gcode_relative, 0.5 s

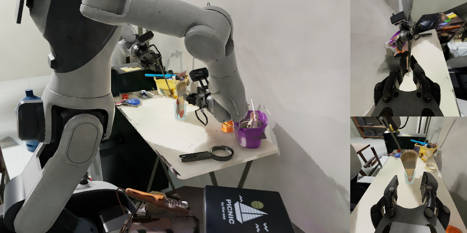R 350 -108 146, -4 99 -9, 100 4 6, 59. L 275 22 237, 16 -95 -25, -92 -5 -38, 3. Camera -223 -1046 536, 43 81 -41, 88 -47 0

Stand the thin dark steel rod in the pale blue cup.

T1 G91 G1 X0.4 Y-0.1 Z0.7 A0.0 B0.0 C0.0 S60.9
T2 G91 G1 X17.6 Y-9.7 Z1.6 A-5.8 B7.8 C5.7 S0.0
